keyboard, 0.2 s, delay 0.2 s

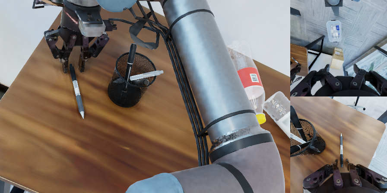R 64 687 530, 8 97 -24, -95 0 -30, 32. L -454 438 197, 0 88 48, -100 1 -3, 88. Camera 706, 27 79 55, 95 -32 0

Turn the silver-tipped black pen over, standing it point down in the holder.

R> r7 x32
